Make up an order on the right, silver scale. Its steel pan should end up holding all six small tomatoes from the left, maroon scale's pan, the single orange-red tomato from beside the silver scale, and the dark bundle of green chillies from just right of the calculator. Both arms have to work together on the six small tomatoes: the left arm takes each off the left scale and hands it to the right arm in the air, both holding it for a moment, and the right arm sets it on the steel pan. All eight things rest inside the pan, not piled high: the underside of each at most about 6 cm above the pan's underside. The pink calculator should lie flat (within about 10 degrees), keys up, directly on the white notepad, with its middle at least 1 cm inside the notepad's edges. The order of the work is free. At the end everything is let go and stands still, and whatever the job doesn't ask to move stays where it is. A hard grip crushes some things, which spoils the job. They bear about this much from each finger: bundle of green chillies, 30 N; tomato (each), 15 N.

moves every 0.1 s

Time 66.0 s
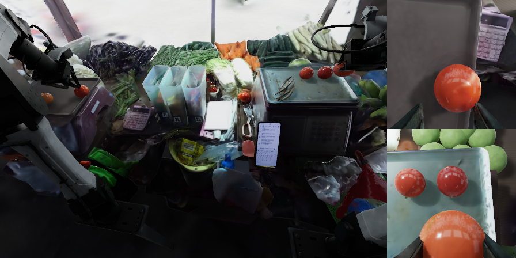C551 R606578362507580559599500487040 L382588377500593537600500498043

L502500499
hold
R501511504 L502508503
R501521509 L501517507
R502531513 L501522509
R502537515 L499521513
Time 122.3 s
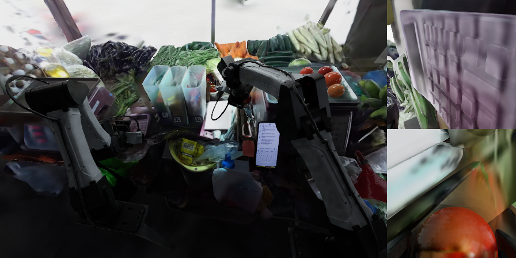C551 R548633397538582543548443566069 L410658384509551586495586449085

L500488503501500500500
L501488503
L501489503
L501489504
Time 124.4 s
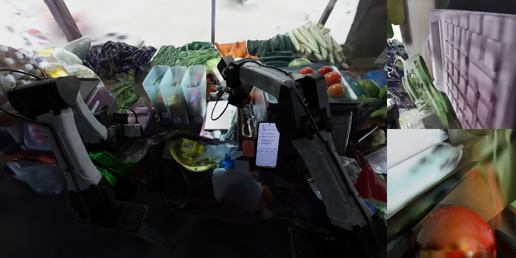C551 R548632397538582543548443566066 L410649387509550586495586450085

R500501500501500500495
R500501500500500500495
R500500499500500500495
R500499499500500500495
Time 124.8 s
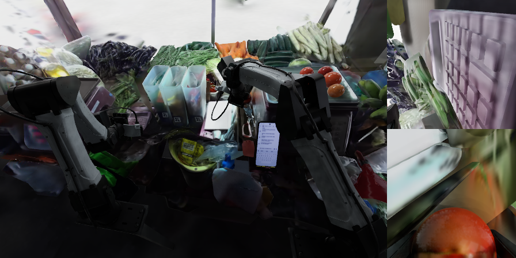C551 R548633398539582543548442566060 L410649387509550586495586450085

R499500499500500500495
R500500499500500500495
R500500499500500500495
hold
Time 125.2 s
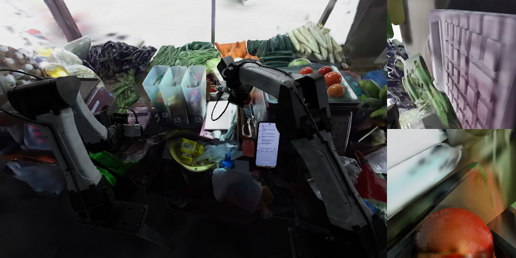C551 R548633398539581543548442566055 L410649387509550586495586450085

hold
hold
hold
hold
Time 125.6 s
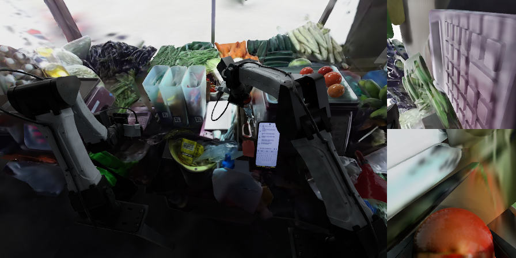C551 R548633398539581544548442566054 L410649387509550586495586450085

hold
hold
hold
R498495499 L499501497501500500476
R497491499500500501500 L499501493501500500476
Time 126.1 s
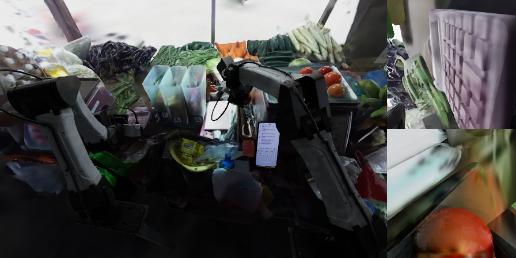C551 R548633398539581544548442565054 L410648387509550586494587451068

R494481499502500502500 L499501493501500500467
R492472499503500502500 L501504492499500500479
R487461494505500502500 L502504494499501500469
R480450489506500503500 L501504495499500500479
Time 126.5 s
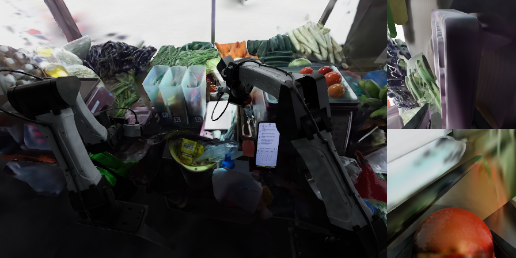C551 R549632396540582541547443567054 L410648387509549587494587451031

R474438486509501506500 L501504495499500500469
R473431483511502507500 L501504494499500499479
R479428485513503511500 L500504495498500499483
R486428486513504515500 L500504496498500499483
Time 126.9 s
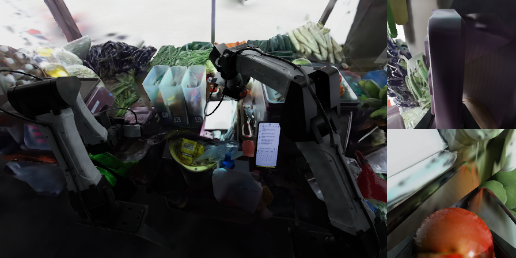C551 R540615389534581547550442565054 L410648386509549587494587452018

R492431488512505518500 L502500495497501500483
R493432491512505520500 L502496492496501500490
R493434492512504521500 L504486488493501500490
R493435491512504521500 L504478485492500500490
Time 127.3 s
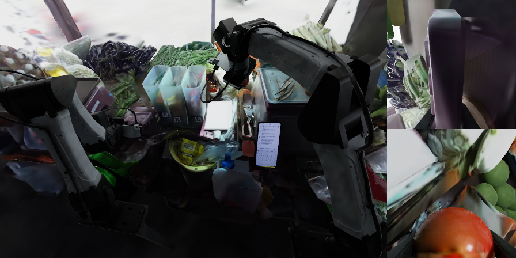C551 R537597385522582554560446558054 L411645383509552585494585448018

R502436491511503521500 L504471482491500501490
R511438492510502521500 L504472477490500501490
R527451495506500516500 L506479468487501501490
R536463498504497511500 L508485460485501501490
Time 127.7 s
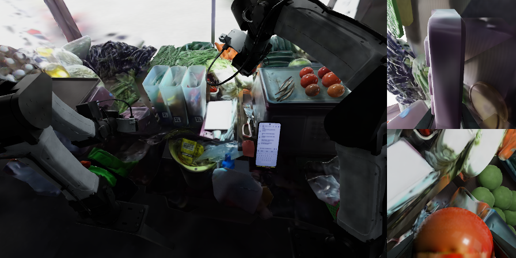C551 R542582382510581558570453554054 L412632378508555583493583445018

R539480501501495506500 L510489455484502500490
R536491502500492502500 L511491452484502500490
R530493504500490500500 L518491453485503500490
R527491505501490500500 L524491453486503500490
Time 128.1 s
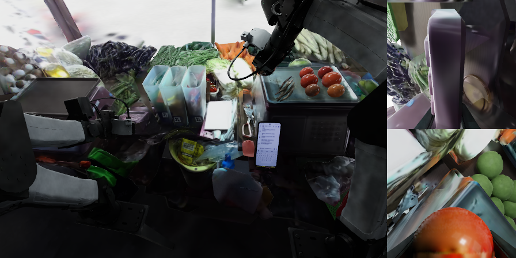C551 R557584381507585552568458559054 L416623365509562578491578439018

R524486506503490500500 L541491457487504500490
R523486505504491499500 L556490460488506500490
R521486504504492499500 L565493467489505499490
R518486504504493500500 L562494473490502499490
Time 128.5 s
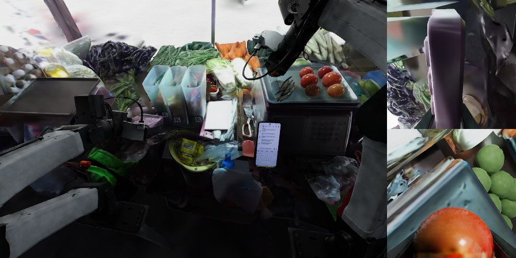C551 R565586381506587549564459565054 L437617354519567572481575436018

R515484505505493500500 L558494480493498500490
R513485505505494500500 L555486488497495500490
R510484504505495500500 L558478495503493499490
R508484505505496501500 L561475500506491498490
